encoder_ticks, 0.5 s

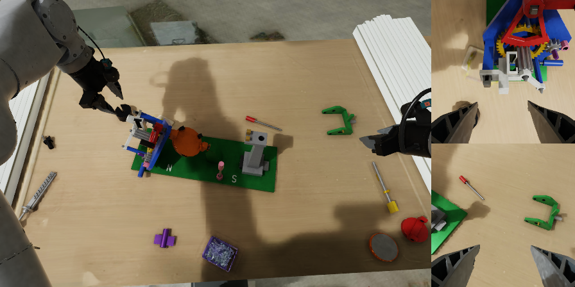R joints -84 53 55 -122 113 12 20, 371 -360 235, 54 19 -82, 34 -94 0, 50. L joints -28 -68 73 -50 -73 -18 -75, 524 260 186, -5 -25 -97, -98 21 0, 49. Camera 101 15 757, 46 -2 -89, -5 -100 0
1090,2647,2674,665,3338,2188,2270,50,1727,1277,2876,1479,1218,1845,1195,49

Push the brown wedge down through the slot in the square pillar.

1090,2647,2674,665,3338,2188,2270,50,1669,1406,2891,1406,1248,1870,1313,50
